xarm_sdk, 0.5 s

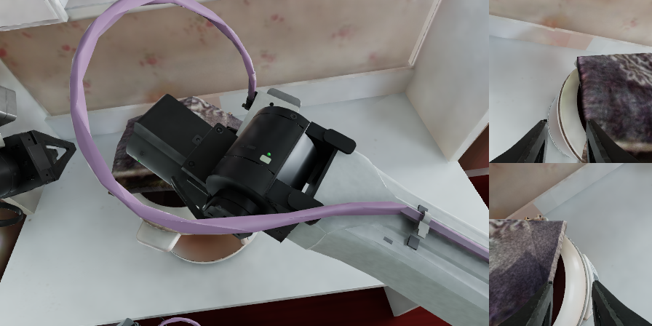R 261 21 348, 77 -2 -64, -27 -91 -30, 30. L 245 306 372, 79 -10 -61, 11 -95 29, 29. Camera -1 -14 691, 58 11 -81, 6 -99 -9
right.set_servo_cartesian([261.3, 21.2, 348.2, -154.7, -45.0, -35.0])
right.set_gripper_position(282)
left.set_servo_cartesian([245.3, 306.3, 371.6, 154.8, -47.5, 25.5])
left.set_gripper_position(276)

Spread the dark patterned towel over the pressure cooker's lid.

right.set_servo_cartesian([256.8, 26.8, 352.7, -153.7, -43.2, -34.2])
right.set_gripper_position(284)
left.set_servo_cartesian([242.7, 302.2, 375.1, 153.8, -46.8, 25.6])
left.set_gripper_position(281)
